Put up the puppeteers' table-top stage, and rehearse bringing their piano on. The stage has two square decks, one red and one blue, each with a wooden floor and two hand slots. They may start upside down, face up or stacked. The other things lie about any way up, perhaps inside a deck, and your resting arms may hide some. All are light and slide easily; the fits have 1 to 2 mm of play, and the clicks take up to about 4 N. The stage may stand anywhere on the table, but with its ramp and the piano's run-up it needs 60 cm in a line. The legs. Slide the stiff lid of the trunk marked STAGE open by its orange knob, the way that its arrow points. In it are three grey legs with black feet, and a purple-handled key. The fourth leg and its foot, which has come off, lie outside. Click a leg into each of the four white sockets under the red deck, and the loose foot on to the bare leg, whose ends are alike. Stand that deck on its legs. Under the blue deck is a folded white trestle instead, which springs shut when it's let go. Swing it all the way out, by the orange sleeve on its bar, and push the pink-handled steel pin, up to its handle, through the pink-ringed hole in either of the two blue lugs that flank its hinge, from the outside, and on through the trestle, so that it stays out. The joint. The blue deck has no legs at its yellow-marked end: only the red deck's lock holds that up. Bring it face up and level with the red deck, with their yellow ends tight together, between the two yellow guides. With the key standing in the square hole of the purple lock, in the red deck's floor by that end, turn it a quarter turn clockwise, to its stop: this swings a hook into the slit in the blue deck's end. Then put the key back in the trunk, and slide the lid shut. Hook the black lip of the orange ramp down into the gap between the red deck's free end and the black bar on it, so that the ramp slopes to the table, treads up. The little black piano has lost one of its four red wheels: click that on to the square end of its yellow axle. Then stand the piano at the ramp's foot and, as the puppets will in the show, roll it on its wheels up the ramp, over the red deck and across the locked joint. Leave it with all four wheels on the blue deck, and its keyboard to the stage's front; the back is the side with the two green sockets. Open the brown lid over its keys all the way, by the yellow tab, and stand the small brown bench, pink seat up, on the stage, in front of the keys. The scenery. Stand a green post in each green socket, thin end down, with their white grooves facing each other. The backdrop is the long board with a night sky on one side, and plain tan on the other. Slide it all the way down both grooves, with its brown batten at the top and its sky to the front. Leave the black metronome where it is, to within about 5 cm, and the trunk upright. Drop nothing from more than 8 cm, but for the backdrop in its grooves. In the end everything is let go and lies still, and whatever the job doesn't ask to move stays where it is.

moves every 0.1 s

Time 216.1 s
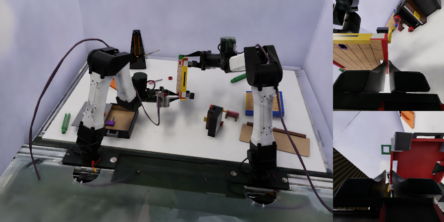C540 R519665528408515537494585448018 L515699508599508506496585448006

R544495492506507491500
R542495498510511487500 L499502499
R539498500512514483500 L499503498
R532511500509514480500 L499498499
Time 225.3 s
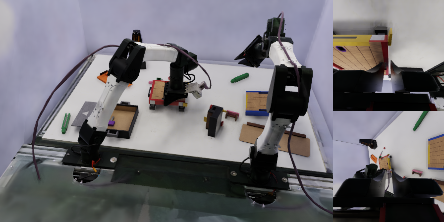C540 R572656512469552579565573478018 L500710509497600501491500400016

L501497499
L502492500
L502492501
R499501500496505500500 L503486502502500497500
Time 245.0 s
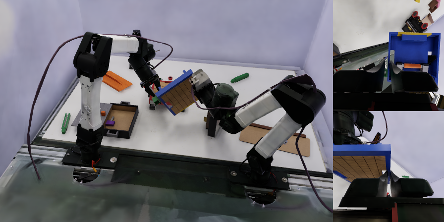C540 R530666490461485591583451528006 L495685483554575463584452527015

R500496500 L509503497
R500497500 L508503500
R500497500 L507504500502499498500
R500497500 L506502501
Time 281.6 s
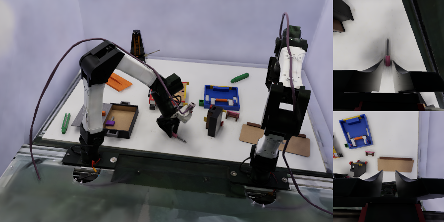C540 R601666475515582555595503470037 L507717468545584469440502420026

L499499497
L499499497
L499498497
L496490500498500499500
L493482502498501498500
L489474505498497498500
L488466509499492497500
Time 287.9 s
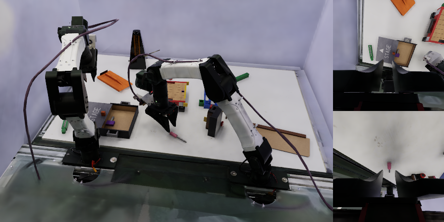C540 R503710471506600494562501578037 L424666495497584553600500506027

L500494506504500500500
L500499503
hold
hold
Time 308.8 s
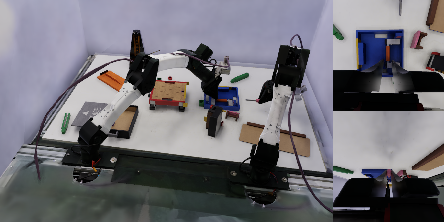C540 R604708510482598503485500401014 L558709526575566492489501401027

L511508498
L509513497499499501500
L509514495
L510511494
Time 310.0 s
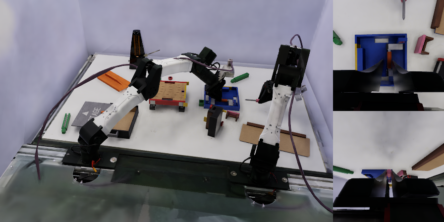C540 R604708510482598503485500401014 L563713526576565492488502401027

L502505496
L502504496
L501504497
L500503499
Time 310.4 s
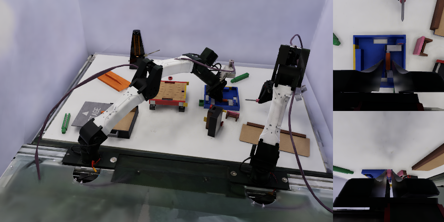C540 R604708510482598503485500401014 L564713525575566493489501401027

L499503501
L498503501
L499503501
L499502501
L499502501
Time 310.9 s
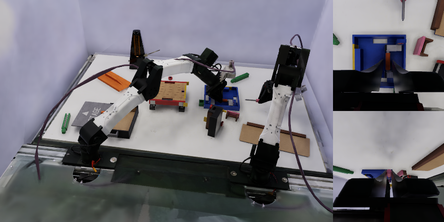C540 R604708510482598503485500401014 L564714525575566493490501401027

hold
hold
hold
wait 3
L500498500500500499473
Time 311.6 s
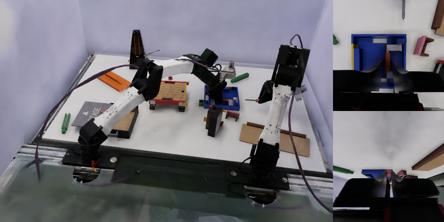C540 R604708510482598503485500401014 L564715525574566493490501401022

L500498500500500499473
L500499500500500499484
L500499500500500500488
L500499499500500500488
L500499499500500500488
L500499500
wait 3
L500493499
L500488498
L499483496
L499479495
L498476493
L497472490
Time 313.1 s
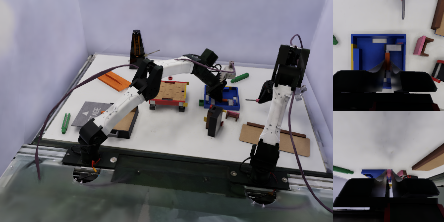C540 R604708510482598503485500401014 L564715524574566492490500401013

L497470486
L498467484
L501466483502500498490
L504467484503500497490
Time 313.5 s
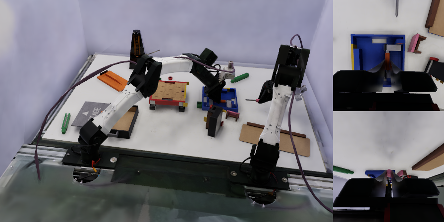C540 R604708510482598503485500401014 L561713520572568491491498400014

L506469487503500496490
L507472489503501496490
L507475489503501496490
L506476487503501496490
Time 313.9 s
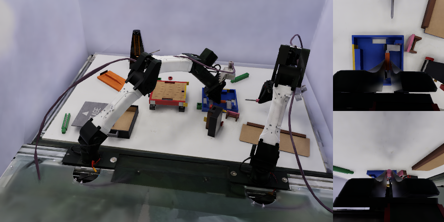C540 R604708510482598503485500401014 L561712518572568492491498400013

L506475488503501496490
L507475489503501496490
L508477492503501496490
L508478494503501496490
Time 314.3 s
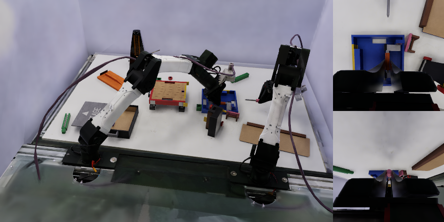C540 R604708510482598503485500401014 L560712516572569492491499400013

L508477494502501496490
L508475494502501496490
L508475494502501496490
L508475494502501496490
L508475495502501496490
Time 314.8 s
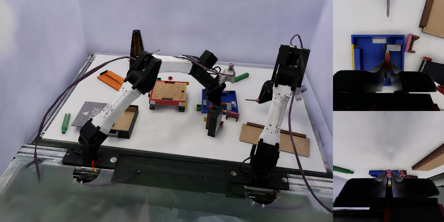C540 R604708510482598503485500401014 L561712516572569493491499400013

L507476495502501496490
L506480497502501496490
L504486500502501497490
L501493504
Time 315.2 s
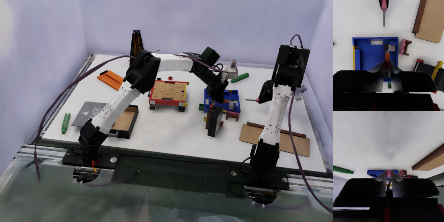C540 R604708510482598503485500401014 L563707513574567493490500401013

L499499506
L499499505
L500499504
L500499503
L500500503
L500500503
L500500503
L501500503
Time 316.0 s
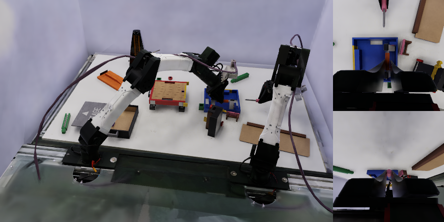C540 R604708510482598503485500401013 L563707513574567492490500401013

L501500503
L501500503
L501500502
L501500502
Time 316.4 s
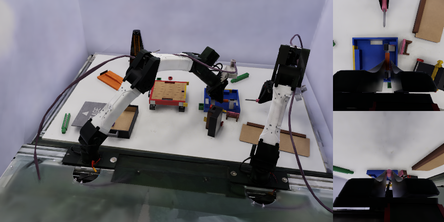C540 R604708510482598503485500401013 L563707514574567492489500401013

L501500501
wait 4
L500498497
L499497493
L498496489
L498495486
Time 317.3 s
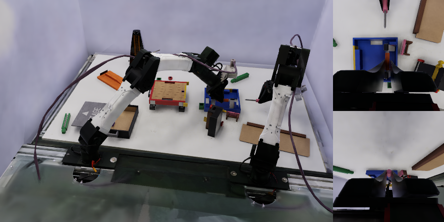C540 R604708510482598503485500401014 L563706514575566493489501401014

L497495486
L497496485
L497498484
L497498484
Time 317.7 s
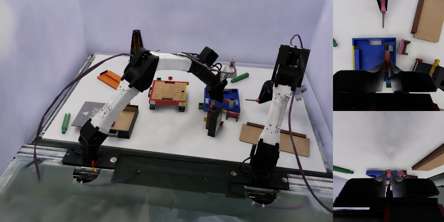C540 R604708510482598503485500401014 L562706513576565493489502401014

L498501485
L498504486
L499504487498499502490
L499504487498499502490
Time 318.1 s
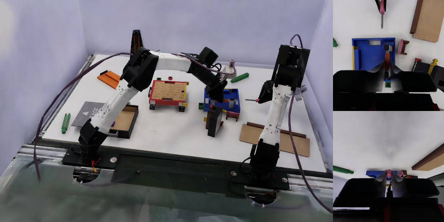C540 R604708510482598503485500401013 L562705512576565494489503401014

L499505487497499503490
L499505487497499503490
L499504486497499503490
L498504487497499503490
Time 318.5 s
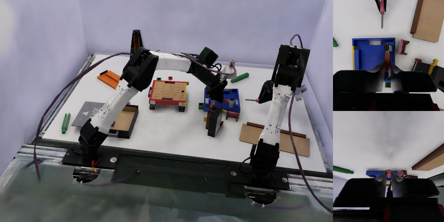C540 R604708510482598503485500401013 L562705511576565494489504401014

L498504487497499503490
L498504491497499502490
L498504495
L498503499
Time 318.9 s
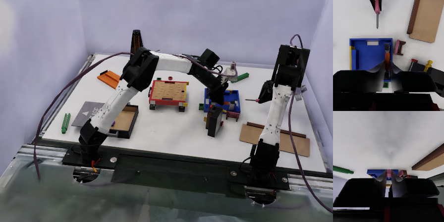C540 R604708510482598503485500401013 L562706508575566493489502401014

L497501501
L498501501
L498501501
L498501501
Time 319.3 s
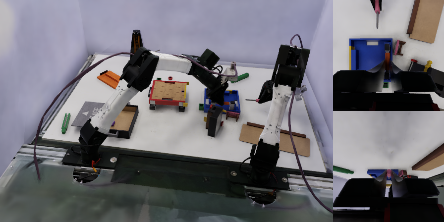C540 R604708510482598503485500401013 L562706508575566493490501401013

L498501501
L498501501
L498501501
L498501501
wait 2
R495504493
R491507488500499499490
R488509484
R488509486500498498490
R489509492
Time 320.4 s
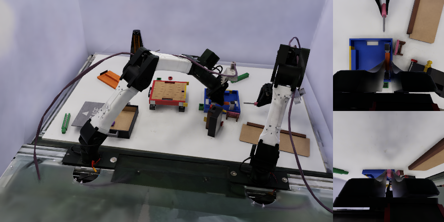C540 R601710505481598502487499401013 L562706508575566493490501401013

R491509494
R493509494
R493508496
R491506498
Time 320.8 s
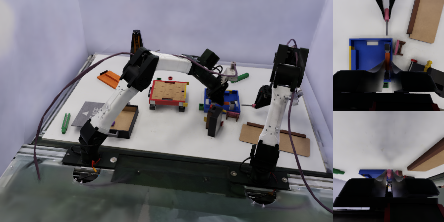C540 R599711504482598502488500401013 L562706508575566493490501401013

R490505500
R491505500
R495505499
R498505498
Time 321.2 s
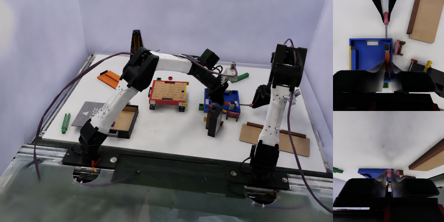C540 R597711505482598503488501401014 L562706508575566493490501401013

R499505497
R499505497
R499505497
R499504497
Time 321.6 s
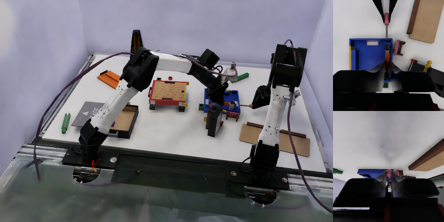C540 R596712504482598503487500401013 L562706508575566493490501401013

R499502499
hold
hold
hold
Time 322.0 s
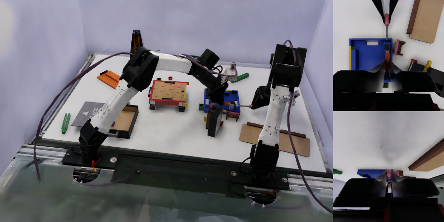C540 R596712504483598503487500401014 L562706508575566493490501401013

hold
hold
R500501499
R501502498499499500490
R500502498
R500502499
R500502499
R500502499
R500502499
R500502499
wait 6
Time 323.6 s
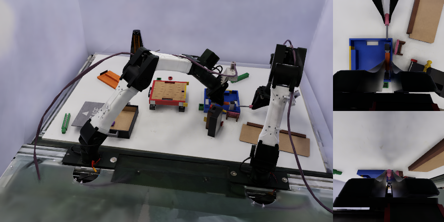C540 R596712504483599502488500401013 L562706508575566493490501401013

R500502499
hold
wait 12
R499500500500499499490
R498500500
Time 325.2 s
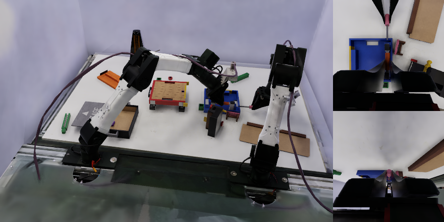C540 R596712504483599502488500401013 L562706508575566493490501401013

R497499500
R495499501
R494499501
R494499501
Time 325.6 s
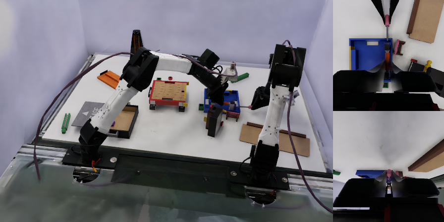C540 R596713504484599502489500401013 L562706508575566493490501401013

R495499501
R495499500
R496499500
R496499500
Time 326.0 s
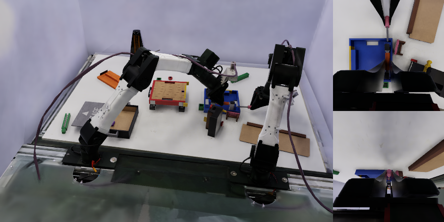C540 R595713504484599501490500401013 L562706508575566493490501401013

R497499500
R497499500
R497499500
R497499500
R498499500
R499498501
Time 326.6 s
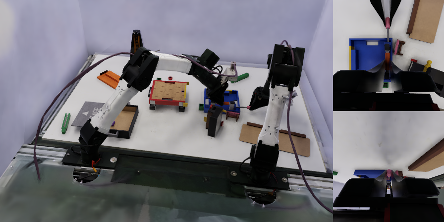C540 R594713503483599501490499401013 L562706508575566493490501401013

R501497501
R501497502
R501497502
R501497502
R501497501
R497497502
R493497502
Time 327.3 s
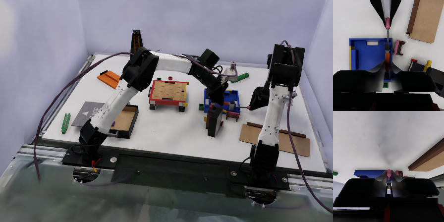C540 R594713503483599500489498401013 L562706508575566493490501401013

R489497502
R487497503
R486498502
R487498501
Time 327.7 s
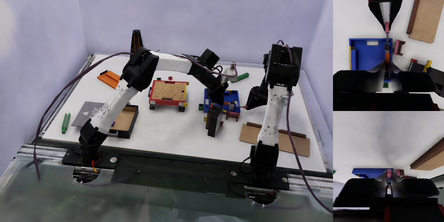C540 R590713504484599501489499401013 L562706508575566493490501401013

R488498501
R487498500
R487498500
R488498500
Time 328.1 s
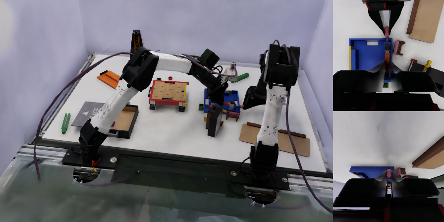C540 R586713505484599501489500401013 L562706508575566493490501401013

R490498500
R491498500
R489498500
R490498500
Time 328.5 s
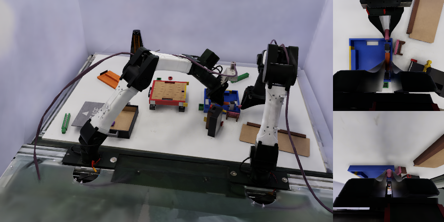C540 R584713505485599501488499401013 L562706508575566493490501401013

R492498500
R494498500
R494498500
R494498500
R495498500
R495498500
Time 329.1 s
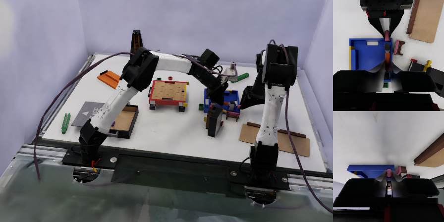C540 R584713505485599501488499401013 L562706508575566493490501401013

R495498500
R496498500
R497499499
R498499499
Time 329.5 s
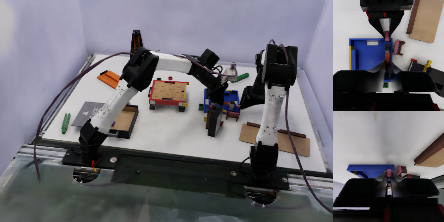C540 R583713505485599501488500401013 L562706508575566493490501401013

R498499499
R498499499
R498499499
R498499500
R498499500
R498499500
R498499500
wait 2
R496499500
R494499500
R492499500
R491499500
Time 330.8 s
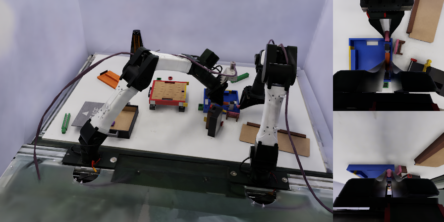C540 R583713505486599501488500401013 L561706508575566492490500401014

R492499500
R493499500 L502500502
R494499500 L502499502
R494499500 L502499502
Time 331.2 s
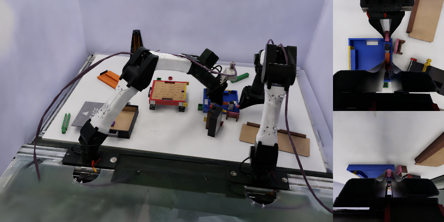C540 R582713505486599501488500401013 L561706508574566492490500401014

R494499500 L502500502
R495499500 L502500502
R495500500 L502500502
R496500500 L503500501
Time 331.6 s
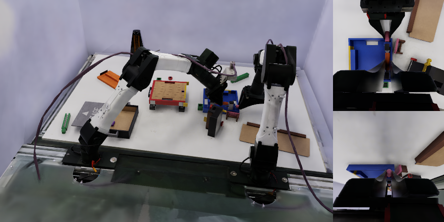C540 R582713505486599501488500401013 L561706508574566492490500401014

R496500500 L503499501
R497500500 L502500501
R497499500 L502500502
R497499500 L502500501
R497499500 L502499501
R498499500 L502499501
R498499500 L502500501
R498499500 L502499501
R498499500 L502500501
R498500499 L502500501
R498500499 L502500501
L502499501
L502500501
